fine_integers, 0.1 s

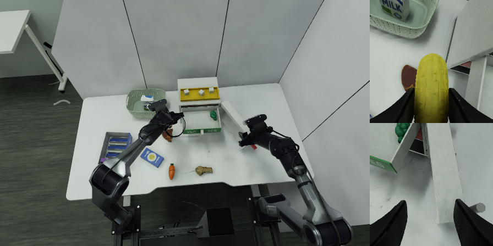R 281 -236 229, 62 24 -75, 37 -93 0, 48. L 383 95 202, 52 -3 -86, 22 -96 17, 32. Camera -99 32 1038, 48 -1 -88, -7 -100 -2
28084,-23601,22878,-27710,-5264,-10577,4770,38257,9483,20205,29033,3960,8011,3241

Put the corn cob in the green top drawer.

28081,-23603,22872,-27714,-5270,-10572,4826,38163,6006,21807,28710,2485,8013,0
